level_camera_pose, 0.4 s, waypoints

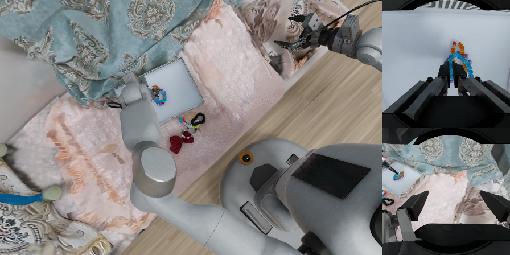R 313 863 448, -70 55 45, 53 -1 85, 98. L -165 1105 277, 7 96 28, 90 -18 40, 9. Camera 1143, 0 99 12, 100 0 0
R578716362430555545553499585098 L459776319507596528590482540009

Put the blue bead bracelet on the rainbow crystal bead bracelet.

L458777319507596529590482540020
